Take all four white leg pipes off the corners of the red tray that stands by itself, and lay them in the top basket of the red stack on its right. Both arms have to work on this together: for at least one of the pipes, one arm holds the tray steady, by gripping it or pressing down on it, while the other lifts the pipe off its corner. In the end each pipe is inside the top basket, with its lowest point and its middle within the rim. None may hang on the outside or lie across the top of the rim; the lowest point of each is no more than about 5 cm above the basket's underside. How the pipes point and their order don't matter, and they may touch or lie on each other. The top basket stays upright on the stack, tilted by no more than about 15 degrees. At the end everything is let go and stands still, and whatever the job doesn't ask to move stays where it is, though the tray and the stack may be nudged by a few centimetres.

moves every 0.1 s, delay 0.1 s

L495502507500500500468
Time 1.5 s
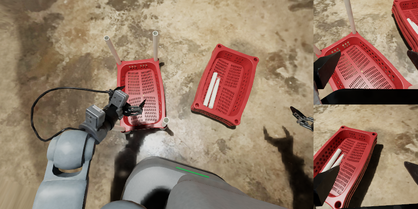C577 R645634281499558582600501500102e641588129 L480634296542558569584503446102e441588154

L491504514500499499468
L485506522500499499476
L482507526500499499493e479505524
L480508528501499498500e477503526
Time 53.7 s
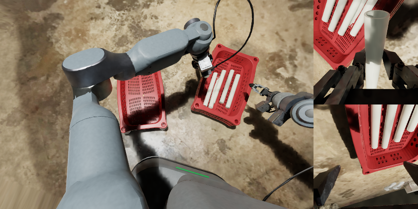C577 R633672313508580559411479540100e672572201 L566668338538592511410539480025e459583287

L521513486510514511490e528507505
L522513484509514510490
L520516484509514510490
L520516486509514510490
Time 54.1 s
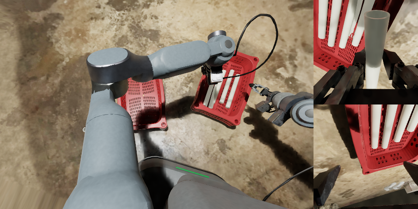C577 R633672313508580559411479540100e672572201 L575673332527595518404526504025e471585290

L519520486509514511490
L518522487510514511490
L515527487508512511490
L512530488507511511490
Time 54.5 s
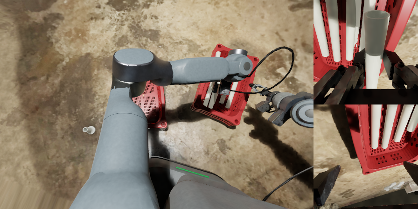C577 R633672313508580559411479540100e672572201 L583681327517595527404510525025e484586291

L508534491506509509490
L506536492505508508490e525517488
L502537495503505506490e520519487
L502537494501503504490
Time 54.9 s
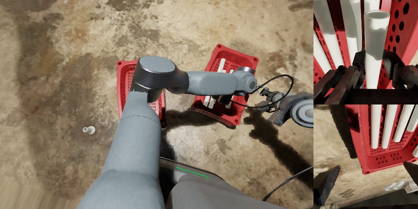C577 R633672313508580559411479540100e672572201 L588693323510594533408496538025e496591288

L498533499501501503490
L497528500
L497521501
L497515501
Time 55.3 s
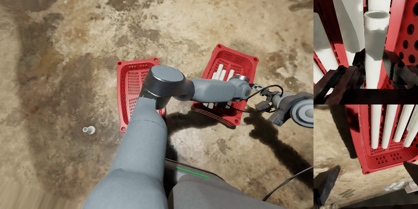C577 R633672313508580559411479540100e672572201 L588705322508594534408493540025e501596284

L499508501500500500515
L499503500500500500515
L500501500500500500514e498504497
L500501500500500500505
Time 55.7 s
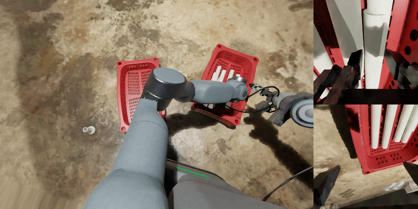C577 R633672313508580559411479540100e672572201 L588707323508594534408493540036e502597283

L499501499
hold
hold
L499487500
L499474500
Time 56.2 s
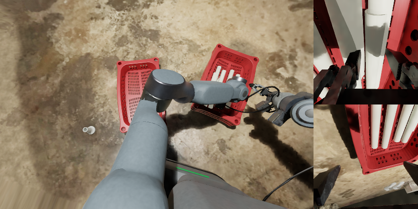C577 R633672313508580559411479540100e672572201 L588707322507594534408493539039e501597283

L502457502500501499511
L502447501500501499511
L502442502501500499540
L502443501501501499540e486484511
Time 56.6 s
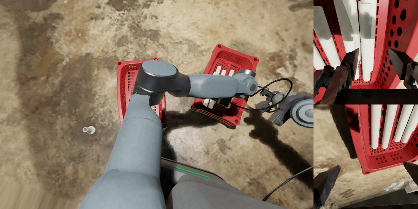C577 R633672313508580559411479540100e672572201 L586691323506594533408492539053e496592287

L501451501500501499540e488485510
L500458501500501499525
L501475501501501499513
L502491501
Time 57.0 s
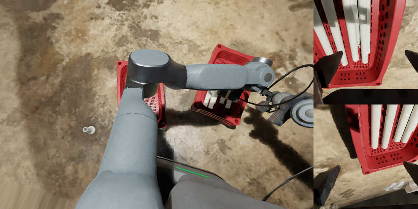C577 R633672313508580559411479540100e672572201 L586673323507594534408493540098e492586291

hold
hold
hold
hold
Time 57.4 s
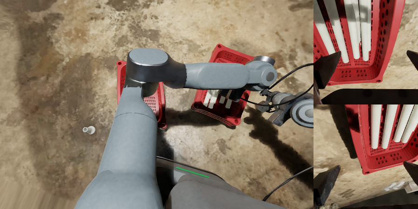C577 R633672313508580559411479540100e672572201 L586672323508594534409493540101e491586291

hold
hold
hold
hold
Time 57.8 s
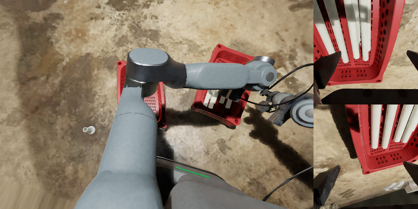C577 R633672313508580559411479540100e672572201 L586672323508594534409493540101e491586291

hold
hold
hold
hold
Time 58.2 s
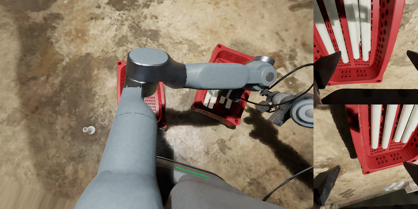C577 R633672313508580559411479540100e672572201 L586672323508594534409493540101e491586291

done
